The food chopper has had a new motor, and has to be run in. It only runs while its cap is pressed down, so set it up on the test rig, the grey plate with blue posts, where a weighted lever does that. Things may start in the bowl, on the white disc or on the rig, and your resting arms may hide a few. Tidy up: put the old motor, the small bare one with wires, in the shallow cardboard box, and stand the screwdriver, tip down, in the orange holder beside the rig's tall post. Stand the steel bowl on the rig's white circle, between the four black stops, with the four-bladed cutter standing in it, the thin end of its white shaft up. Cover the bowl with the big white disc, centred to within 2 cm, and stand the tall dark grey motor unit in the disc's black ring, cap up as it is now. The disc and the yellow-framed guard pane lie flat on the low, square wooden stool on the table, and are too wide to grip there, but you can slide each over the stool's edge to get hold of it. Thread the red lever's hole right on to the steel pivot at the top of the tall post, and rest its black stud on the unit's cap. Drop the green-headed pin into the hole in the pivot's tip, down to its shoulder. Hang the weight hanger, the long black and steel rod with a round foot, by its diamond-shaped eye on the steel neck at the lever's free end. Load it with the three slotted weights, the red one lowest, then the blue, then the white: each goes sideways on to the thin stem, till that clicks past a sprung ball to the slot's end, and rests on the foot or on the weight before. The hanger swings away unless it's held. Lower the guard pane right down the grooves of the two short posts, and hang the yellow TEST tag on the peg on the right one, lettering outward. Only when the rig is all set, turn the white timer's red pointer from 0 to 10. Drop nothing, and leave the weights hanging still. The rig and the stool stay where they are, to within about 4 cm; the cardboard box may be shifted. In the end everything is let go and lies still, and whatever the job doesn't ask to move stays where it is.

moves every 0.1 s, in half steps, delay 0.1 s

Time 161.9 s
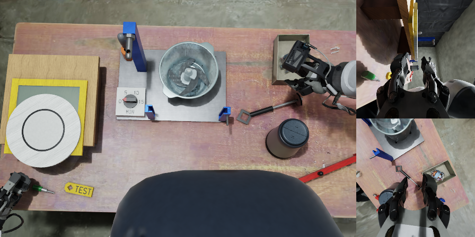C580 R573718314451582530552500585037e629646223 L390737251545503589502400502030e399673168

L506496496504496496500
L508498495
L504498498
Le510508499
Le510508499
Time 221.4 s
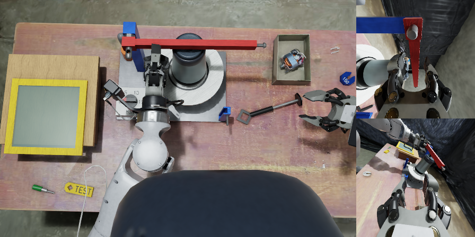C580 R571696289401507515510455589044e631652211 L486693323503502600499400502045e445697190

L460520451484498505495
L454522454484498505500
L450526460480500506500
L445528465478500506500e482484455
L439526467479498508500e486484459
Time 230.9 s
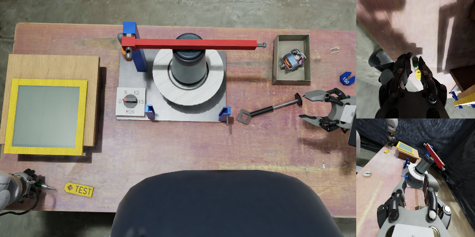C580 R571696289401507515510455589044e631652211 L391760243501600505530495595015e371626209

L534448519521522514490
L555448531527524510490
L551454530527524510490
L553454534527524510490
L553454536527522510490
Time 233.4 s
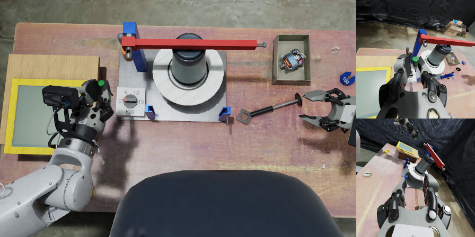C580 R571696289401507515510455589044e631652211 L457688305524525594596477482015e376654204

L553418582524520520490e525540554
L549418582524518518490
L533452555517512513490
L514488527508504505490
L507510511502502504490
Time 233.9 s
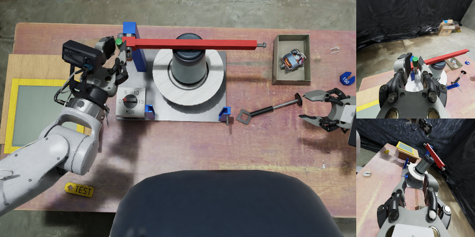C580 R571696289401507515510455589044e631652211 L468673321535513593594496465015e381662216

L505508512502502504490
L505506512502502502490
L507506511502502502490
L505504510502502504490
L503502506
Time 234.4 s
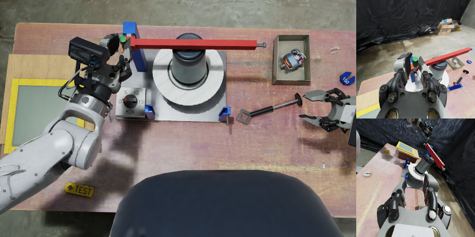C580 R571696289401507515510455589044e631652211 L470675324537512592593499463015e383663218

hold
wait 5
L498504500
L496506500502500498490
L498510500
L498514500
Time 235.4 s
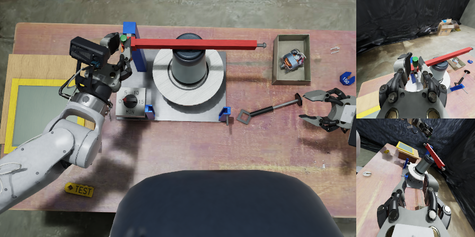C580 R571696289401507515510455589044e631652211 L470675324537511592593500463015e383664218

L500512500
L500512500
L500512498
L500512498
L500512500
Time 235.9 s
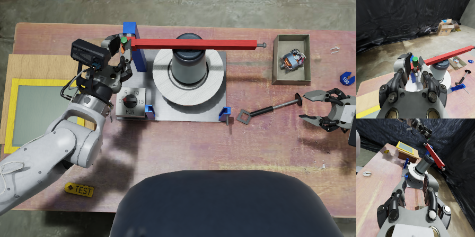C580 R571696289401507515510455589044e631652211 L470678324537511592593499463015e383665217

L500516500
L500520500
L500524498
L500516498
L500514498
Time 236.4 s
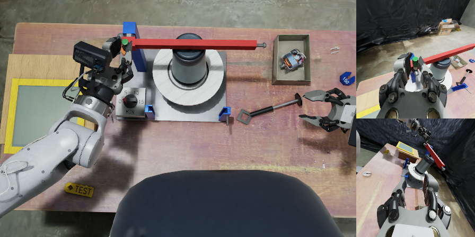C580 R571696289401507515510455589044e631652211 L470681325537511592593500463015e384666217

L500508498
L500504500
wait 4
L500502498500500500518
L500502498500500500518
L500500500500500500514
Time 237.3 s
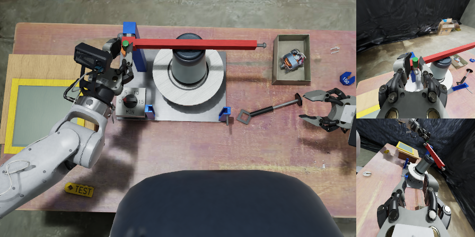C580 R571696289401507515510455589044e631652211 L470683325537511592593499463022e384666217

hold
hold
hold
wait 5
R498518504499502486484 L488498473
R499534508500504474484 L475496444
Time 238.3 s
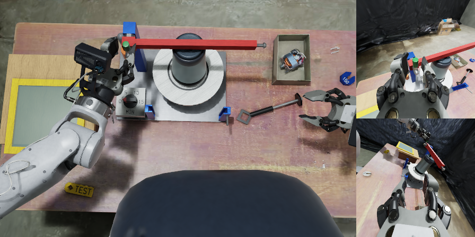C580 R571697289402509515510456589041e631652211 L470682324537511592593499463030e384666216

R499528506502502478490 L477500442498498500500
R501526506500502480500 L472522454494490503500
R499530508500504476500 L464542459490482503500
R499528508502504476500 L462552459490482503500
R500514502501502486500 L480532472494490501500
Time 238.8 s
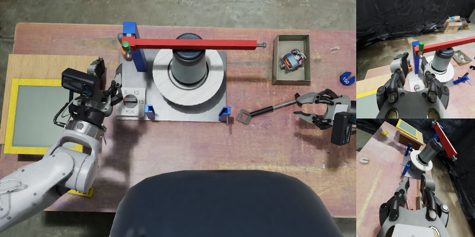C580 R571706291406530519503454589028e632650210 L461687312528514595596500472030e379660208

R500514504501502486500 L478534476494490501500e505512469
R501524508500502480500 L468544473494484501500e509518461
R499526506500502480500 L459560467490480501500
R498518504501502486500 L472542478492488501500
R498518504501502484500 L472540478494490501500
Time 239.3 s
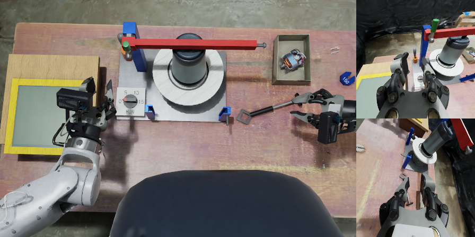C580 R571713292413544521498454589028e632649209 L453697306515520597599499485030e380662201

R501526506502502480500 L462546475494486503500e512516457
R499526506502502480500 L459560467490484503500e518522448
R498518504501502486500 L470542476494488501500
R496516504501502484500 L470540478498494500500
R499524508500502480500 L464548475
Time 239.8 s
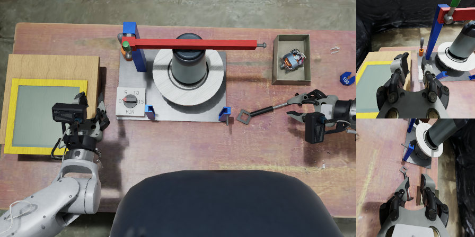C580 R571720294422558523492454589028e632648209 L445708300505524597600500495030e383665193

R497524508500502480500 L457562468496496500500e510498453
R497516506501502486500 L468542477e513504459
R493524507502502480500 L483518489
R497542510501504468500 L496502498
R489544509501502468500
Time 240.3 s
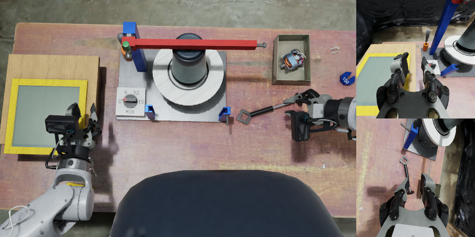C580 R572728296437573526486456589028e632650210 L439717296503525597600500496030e384665186

R489546511501502468500
R489548509499504466500 Le509506485
R485546509499504466500 Le511508483
R483542508501502470500 L496502498
R485536507500502476500e483520532
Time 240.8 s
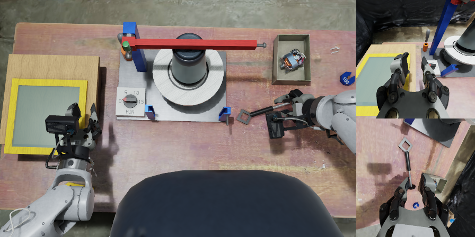C580 R572740299466590529476462590028e629656215 L439716296503525597600500496030e385666184

R488530503498502482500e486512529
R493514507501500490500
R496514504501500490500 Le509506487
R500516504501502488500 Le511508485
R496516502499502490500
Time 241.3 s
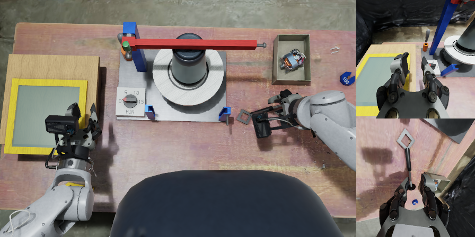C580 R571746301480593530473466590028e626660220 L439716296504525597600500496030e386666183

R496516500499500490500e492500521
R496516500499500492500e494496521
R500512504499502492500
R501512506499502490500
R498508502 Le509506487
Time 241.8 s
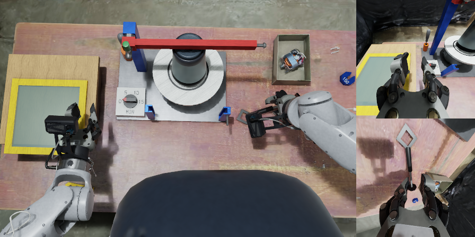C580 R571750301489595529471468590028e624661224 L438716296503525597600500497030e387667181

R496504500 Le509506487
Re503492506
Re503492506
hold
hold
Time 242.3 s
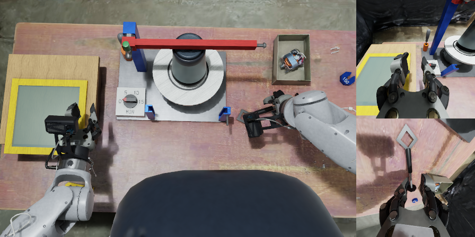C580 R570751301490595529470469590028e623661225 L438716296503525597600500497030e388667180

hold
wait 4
R500522500
R500542500
R499548494
R497530494
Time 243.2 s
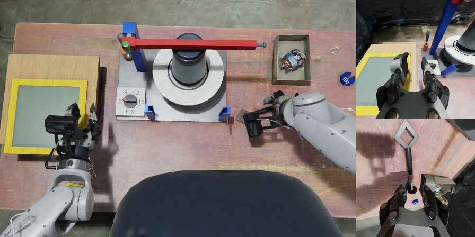C580 R571756302490595530471469590028e622662226 L438716296503525597600500497030e388667180

R498524496
R496524498
R496524496e495500510
R496518498e497496512
R496512500
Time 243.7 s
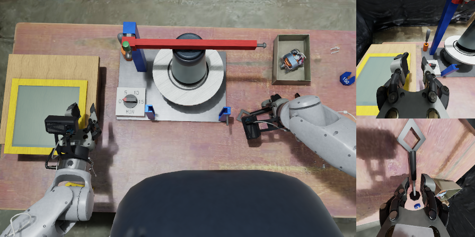C580 R571762301490595529471469591028e620664227 L438716296503525597600500497030e388667180

R496512500
R496514500
R498516498
R496514498
R496508498500498500471
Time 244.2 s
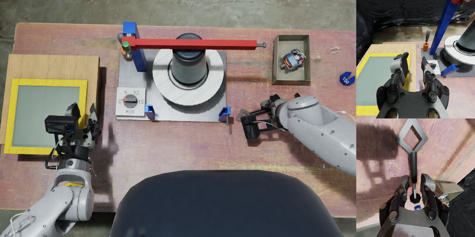C580 R572765301490595529471469591028e619664228 L438716296503525597600500497030e388667180

R496504498500498500471
R498502498500500500485
R498502498500500500485
R498502498500500500485
R498502496
R498502496
R496502496
R496502496
R498502496
R498502496
R496502496
R496502496
R498502496
R498502496
R496502496
R496502496
R498502496
R498502496
R496502496
R496502496
R498502496
R498502496
R496502496
R496502496
R498502496
R498502496
R496502496
R496502496
R498502496
R498464496
R498428496500500502490
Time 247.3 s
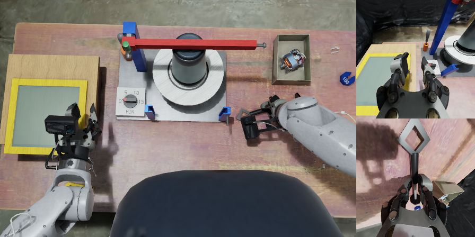C580 R571764301490595529471469591015e620664228 L438716296503525597600500497030e388667180

R506416501502502518490
R516426495501504530490
R531448489499508532490
R529460489499508534490
R529468487497508534490
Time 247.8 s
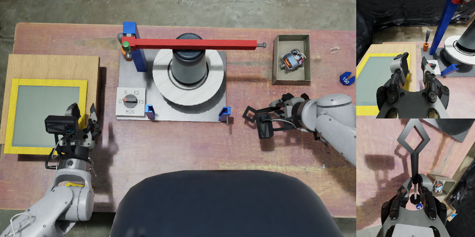C580 R572748298469591528481465592015e628655220 L438716296503525597600500497030e388667180

R533470487497510532490
R529472489497510532490
R529474487497508534490
R525478490497508534490
R523482490497510532490
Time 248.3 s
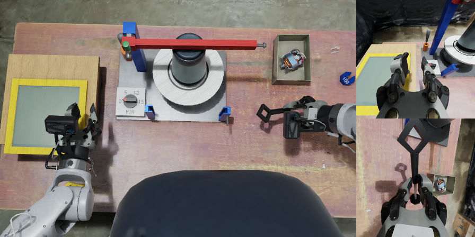C580 R577740295442577529499464593015e631649213 L438716296503525597600500497030e388667180

R513490493495508535490
R511496493495508535490
R502500502495508535490
R494500504495508535490
R480490522495508537490
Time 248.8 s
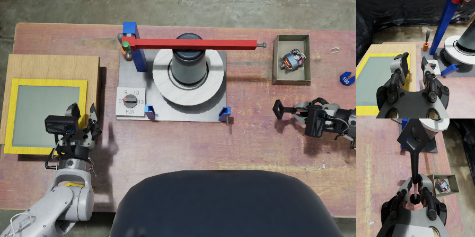C580 R580736295423555532517470594015e631651213 L438716296503525597600500497030e388667180

R471480535497506536490
R458466552497506536490
R453456562497506536490
R450450569499506536490
R450450569497508536490
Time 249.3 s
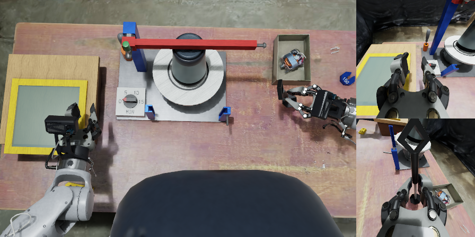C580 R572728306411528536532481593015e625660221 L438716296503525597600500497030e388667180

R450450569497506538490
R450450569499506538490
R450450569499508538490
R449450567497506538490
R467470539498502522490
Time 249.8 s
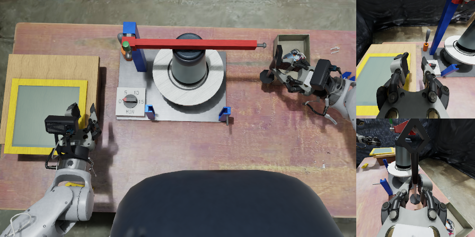C580 R561715323409498542542497591015e615669232 L438716296503525597600500497030e388667180

R483490515
R498498502
R496498500
R496498500
R496496500
R496498500
R496498500
R496496500
R494496501
R494498501
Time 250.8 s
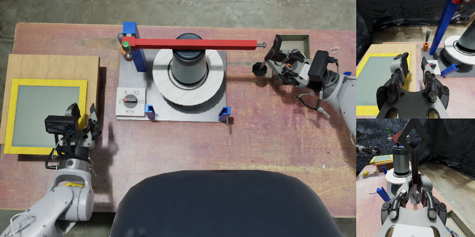C580 R558713326410493543543500590015e610671235 L438716296503525597600500497030e388667180

R496496500
R496496500
R496496500
R496496500
R496496500
R496496500
R496496500
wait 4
R494500499
R488500499
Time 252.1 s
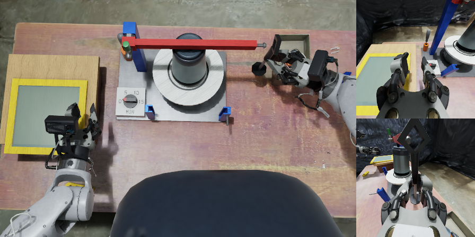C580 R558712326410493542543500590015e610671235 L438716296503525597600500497030e388667180

R486500499
R488502499
R492502499
R492502499
R490502499502500500490e501490510
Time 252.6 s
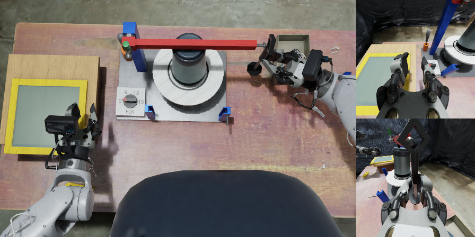C580 R554712326410492542542500591015e610671235 L438716296503525597600500497030e388667180

R488502499e499490512
R488504497500496498490
R488502499
R486502499
R486504499500498500490
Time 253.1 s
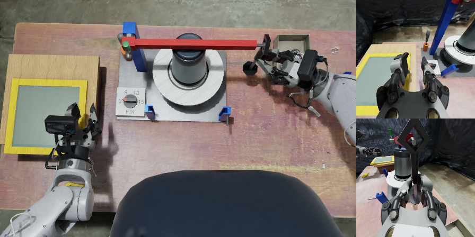C580 R551712326409492541541499591015e610670237 L438716296503525597600500497030e388667180

R486502499
R486504499500498500490
R490502499e497492512
R494508501500496498490e491492517
R498514498
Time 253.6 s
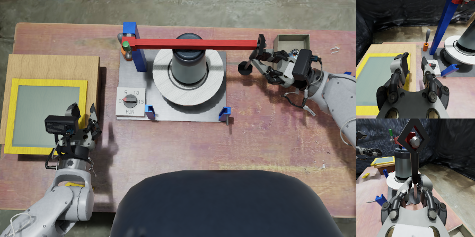C580 R548712326409491540540499592015e609670238 L438716296503525597600500497030e388667180

R500518500500498498490
R500512498
R500508500
R502504500
R502504498
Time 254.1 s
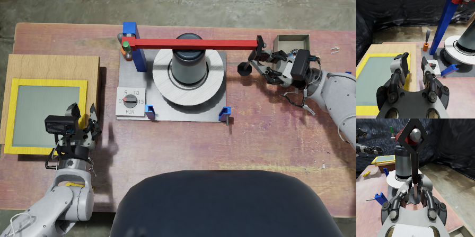C580 R548714326408492538538499592015e607670240 L438716296503525597600500497030e388667180

R502504498
R502504498
R502504498
R502504498
R502504498
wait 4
R500500500500500500521
R500500500500500500521
R500500500500500500517
hold
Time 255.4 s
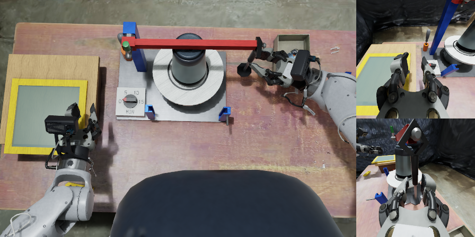C580 R548714326408492538538499592033e607670240 L438716296503525597600500497030e388667180

hold
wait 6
R527504490
R554506477
R560510477
R547514468501492486528
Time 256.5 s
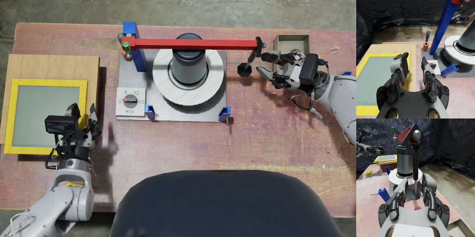C580 R554714324408491538538499593035e609669239 L438716296503525597600500497030e388667180

R538516457504482474529
R531508459505480469517
R517504464505482469500
R511504465505480469500
R513504463507480469500
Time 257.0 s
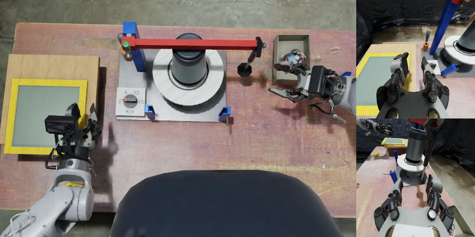C580 R561719313404514523521489597063e616662236 L438716296503525597600500497030e388667180

R513506463507480469500
R511506461505480469500
R511504463505480469500
R511504463507478469500e521454492
R511506463507478469500e519454492
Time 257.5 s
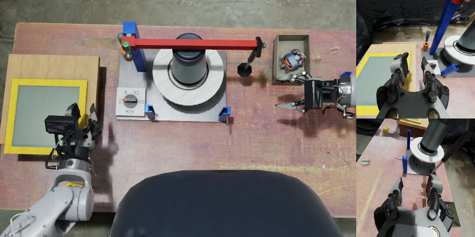C580 R564722303409541506498481598063e623653232 L438716296503525597600500497030e388667180

R513506461507478469500
R513506461508480471500
R513508459510480471500
R512510457510478471500
R513508459510478471500
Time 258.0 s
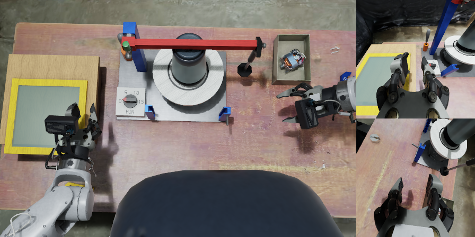C580 R568726292424565494473478594063e627645229 L438716296503525597600500497030e388667180

R513510459510478471500
R512510457510478473500e511472485
R512512455510478473500e511472483
R514512457512476471500
R514512457512476473500
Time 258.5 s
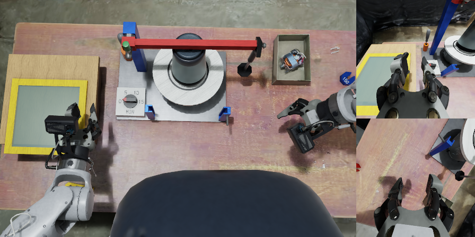C580 R572731281447584487449481584063e630639224 L438716296503525597600500497030e388667180

R514514455512478475500
R516516454512478473500
R514516453512476473500
R512516453512476475500
R514516451510476475500
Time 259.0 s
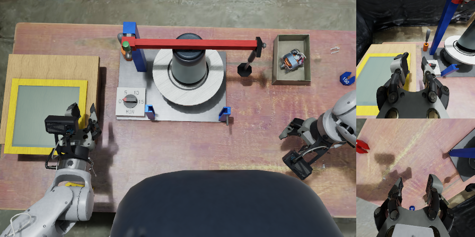C580 R577735270474596489428488569063e632637219 L438716296503525597600500497030e388667180

R516516450512476475500e504476496
R516516454514476475500
R516514454516474477500
R516514448516474477500
R515516444516476481500
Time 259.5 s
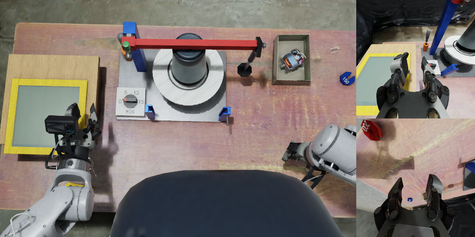C580 R583741258499600499414499550063e633633215 L438716296503525597600500497030e388667180

R515514444519474484500
R517516442521474486500
R515516439521476490500e509520415
R513516439522476494500
R511514443526474500500
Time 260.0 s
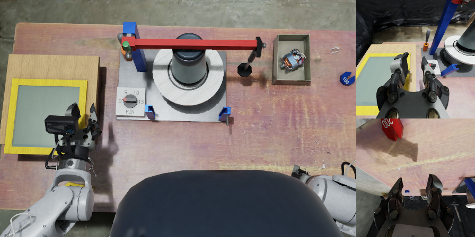C580 R588745246511597520404505529063e635633205 L438716296503525597600500497030e388667180

R529510439530470497500e491436559
R536512431526470496500e490462547
R524510450510484495500
R518512456506488497500
R513508469516484501500
